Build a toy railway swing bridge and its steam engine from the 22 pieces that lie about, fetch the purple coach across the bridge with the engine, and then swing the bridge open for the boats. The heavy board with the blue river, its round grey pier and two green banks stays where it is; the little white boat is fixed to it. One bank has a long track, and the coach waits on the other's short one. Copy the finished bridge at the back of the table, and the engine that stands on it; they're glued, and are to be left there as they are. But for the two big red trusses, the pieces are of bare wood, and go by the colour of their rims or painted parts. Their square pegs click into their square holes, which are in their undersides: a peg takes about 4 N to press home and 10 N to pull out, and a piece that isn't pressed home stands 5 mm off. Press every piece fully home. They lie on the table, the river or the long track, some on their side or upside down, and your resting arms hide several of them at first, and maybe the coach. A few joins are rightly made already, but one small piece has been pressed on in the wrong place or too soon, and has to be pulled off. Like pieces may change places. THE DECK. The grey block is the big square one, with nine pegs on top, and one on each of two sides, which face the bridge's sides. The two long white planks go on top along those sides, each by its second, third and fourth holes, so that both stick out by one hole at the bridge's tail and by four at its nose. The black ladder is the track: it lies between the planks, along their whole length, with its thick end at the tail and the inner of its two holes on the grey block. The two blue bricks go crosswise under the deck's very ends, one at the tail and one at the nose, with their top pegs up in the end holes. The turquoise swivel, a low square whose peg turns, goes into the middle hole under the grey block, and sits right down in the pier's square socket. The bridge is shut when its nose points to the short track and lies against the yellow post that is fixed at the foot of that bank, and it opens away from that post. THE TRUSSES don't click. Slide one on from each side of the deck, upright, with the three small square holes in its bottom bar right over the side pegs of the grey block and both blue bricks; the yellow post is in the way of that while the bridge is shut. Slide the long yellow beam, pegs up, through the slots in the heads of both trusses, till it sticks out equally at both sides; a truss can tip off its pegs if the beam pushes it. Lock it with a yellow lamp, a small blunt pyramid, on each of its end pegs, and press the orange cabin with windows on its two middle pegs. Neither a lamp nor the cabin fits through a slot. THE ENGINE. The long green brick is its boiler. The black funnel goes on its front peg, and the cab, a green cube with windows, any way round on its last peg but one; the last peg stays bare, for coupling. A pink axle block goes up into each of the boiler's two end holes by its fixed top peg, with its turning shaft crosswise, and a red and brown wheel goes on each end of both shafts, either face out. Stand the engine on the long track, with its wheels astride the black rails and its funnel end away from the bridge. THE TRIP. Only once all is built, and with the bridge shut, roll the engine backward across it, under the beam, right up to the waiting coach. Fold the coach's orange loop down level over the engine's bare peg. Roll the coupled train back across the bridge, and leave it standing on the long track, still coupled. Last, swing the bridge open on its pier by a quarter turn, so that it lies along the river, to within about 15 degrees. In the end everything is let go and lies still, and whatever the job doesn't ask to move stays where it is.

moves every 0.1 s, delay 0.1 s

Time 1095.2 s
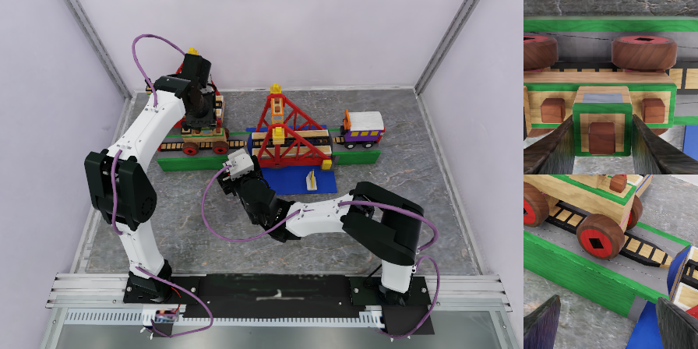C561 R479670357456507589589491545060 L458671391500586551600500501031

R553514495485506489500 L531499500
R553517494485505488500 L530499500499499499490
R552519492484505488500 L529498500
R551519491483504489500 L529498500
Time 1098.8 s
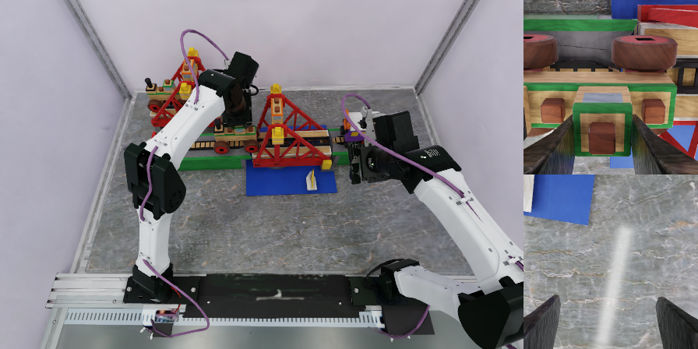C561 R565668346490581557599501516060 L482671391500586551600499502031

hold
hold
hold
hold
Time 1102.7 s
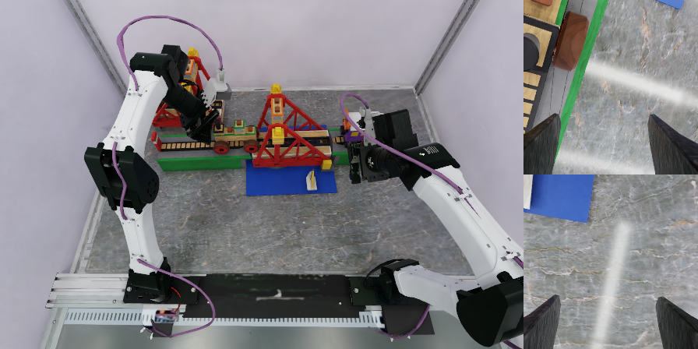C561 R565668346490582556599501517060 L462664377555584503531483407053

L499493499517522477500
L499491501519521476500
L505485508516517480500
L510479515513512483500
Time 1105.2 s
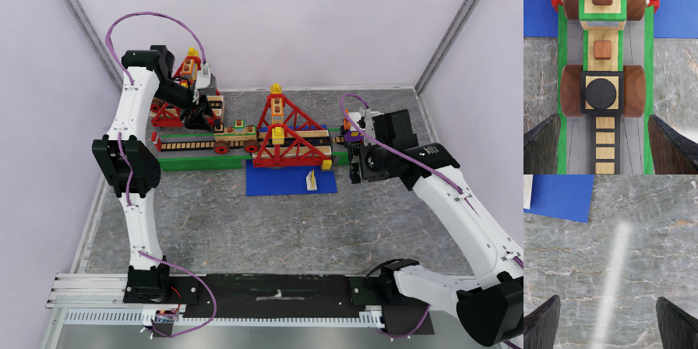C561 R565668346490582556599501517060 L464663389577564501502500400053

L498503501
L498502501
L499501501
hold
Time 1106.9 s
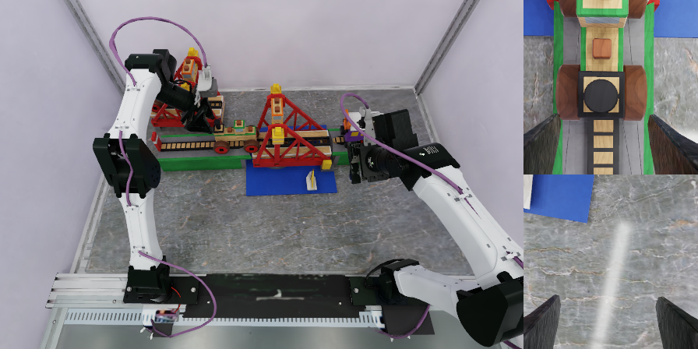C561 R565668346490582556599501517060 L465667389577564500502498400053

L506506502
L505504501503500501500
L504504499
L504502498
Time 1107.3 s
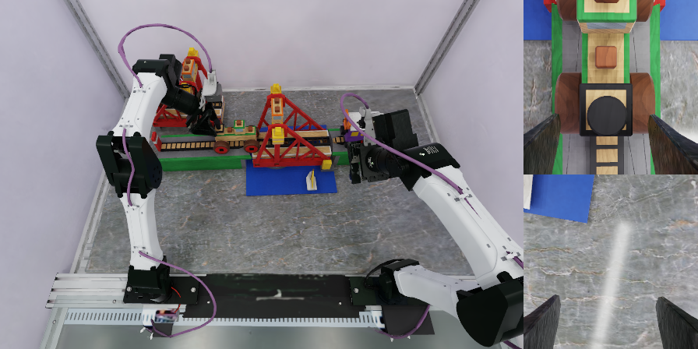C561 R565668346490582556599501517060 L467671390577564499501498400053

L504500499503500501500
L504499500503499501500
L504499499
L503498499
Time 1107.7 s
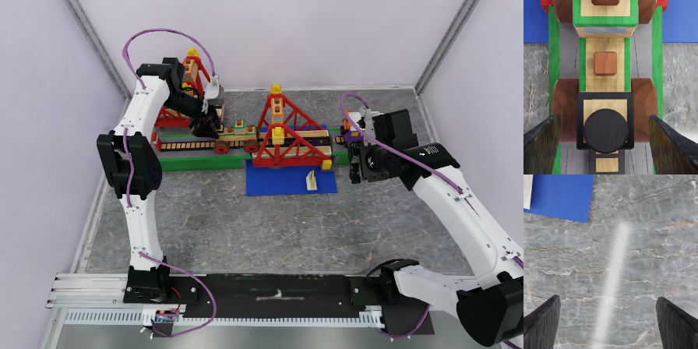C561 R565668346490582556599501517060 L468674390577563499501498400053

L501495499
L500494499
L499494498
L499494497
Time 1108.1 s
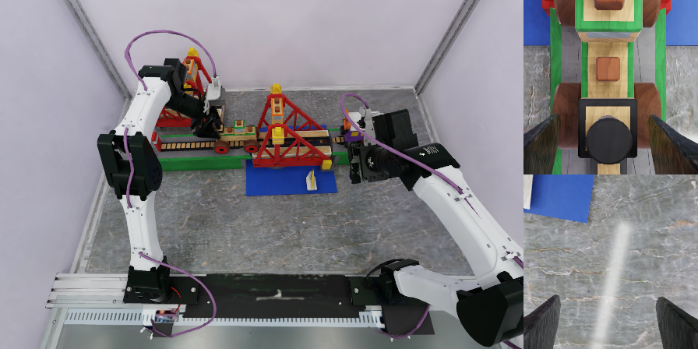C561 R565668346490582556599501517060 L469674390577563500501499400053

L499494497
L499496498
hold
L500503500
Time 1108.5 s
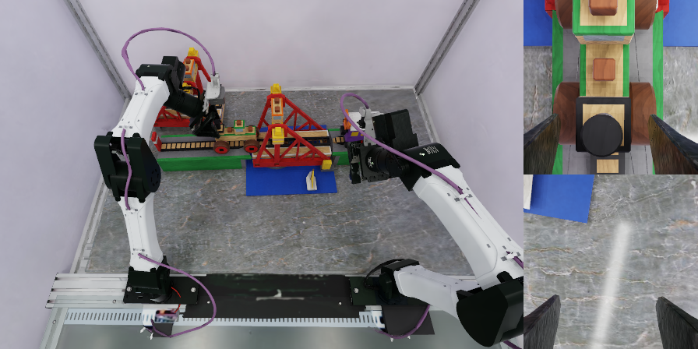C561 R565668346490582556599501517060 L469672390577564502501501400053

L500504500
L500504500
L500503500
L500503500
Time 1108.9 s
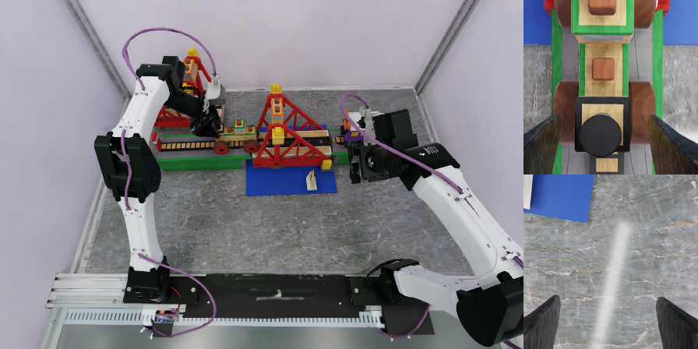C561 R565668346490582556599501517060 L469672389577564501501501400053

L500503500
L500502500
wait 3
L500501501500500500464
L500501501500500500464
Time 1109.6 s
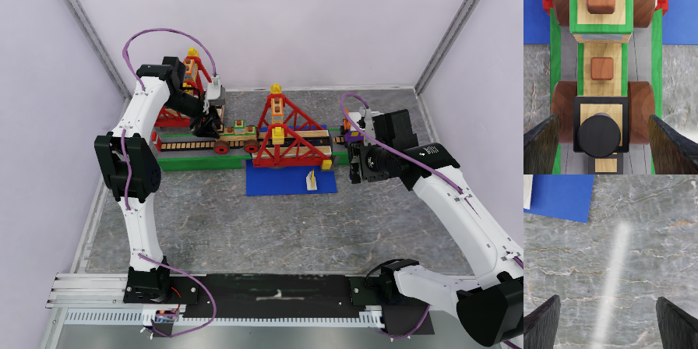C561 R565668346490582556599501517060 L469672389577564501501500400049

L500501501500500500474
L500501501500501500487
L500501501500501500487
L500501501500501500487
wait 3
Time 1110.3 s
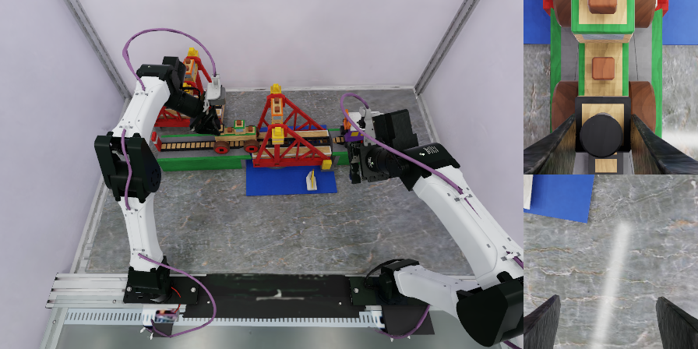C561 R565668346490582556599501517060 L469672389577564501502500400031

hold
hold
hold
hold
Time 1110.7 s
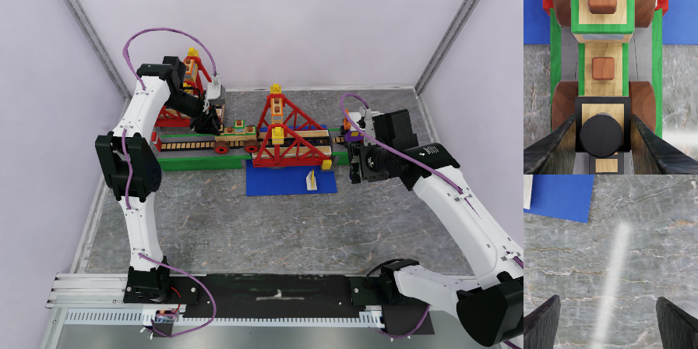C561 R565668346490582556599501517060 L469673389577564501501500400031

L507501500
L513501500
L519501500499499500490
L524501500
L528501501
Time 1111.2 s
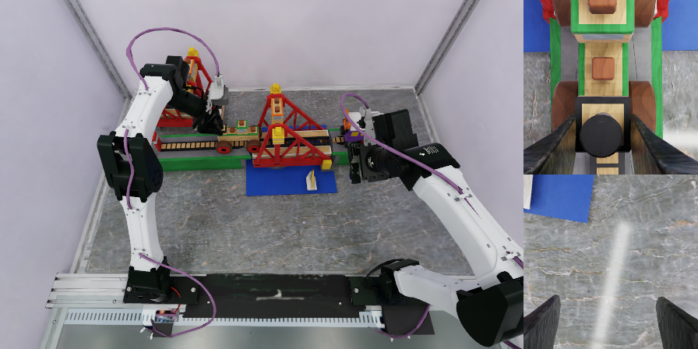C561 R565668346490582556599501517060 L472672389577564500500501400031

L529501501498497500490
L533501501498497500490
L536501502498497500490
L539501502498497500490
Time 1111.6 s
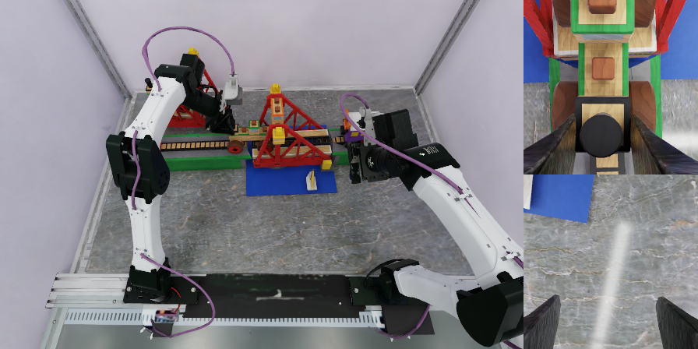C561 R565668346490582556599501517060 L481672389576565500499501400031

L540501502498496500490
L538500502498496500490
L533500501498496500490
L528499501498497500490
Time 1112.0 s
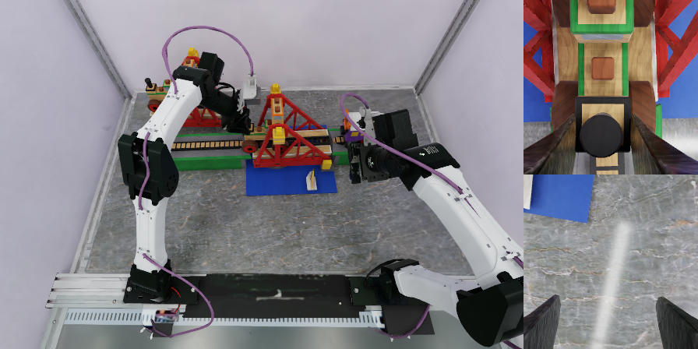C561 R565668346490582556599501517060 L493672389576565500499502400031

L518500501498497500490
L515500501498497500490
L514500501498497499490
L514500500498497499490
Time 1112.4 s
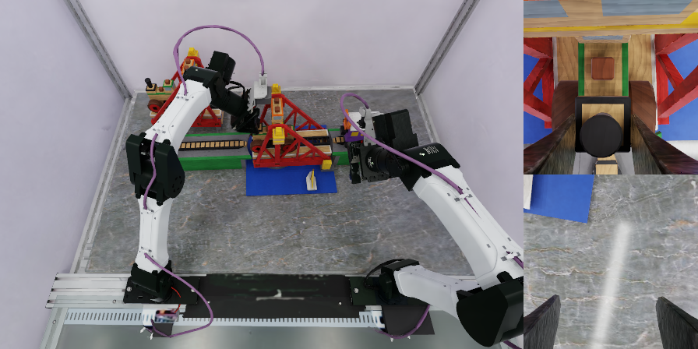C561 R565668346490582556599501517060 L498672390576565500499501400031

L514500500498497500490
L514500500
L514501500
L514501500
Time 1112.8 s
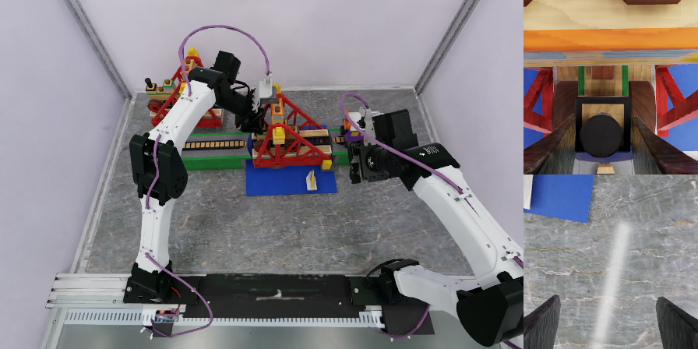C561 R565668346490582556599501517060 L502672390576565500500501400031

L511501500
L508501500
L505501500
L504501500
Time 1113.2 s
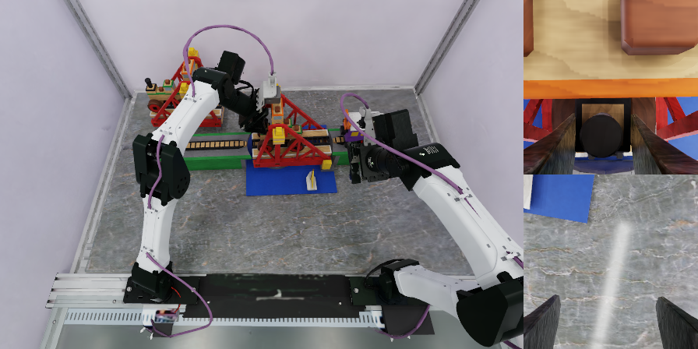C561 R565668346490582556599501517060 L504672390576565501500501400031

L503501500
L503501500
L502501500
hold
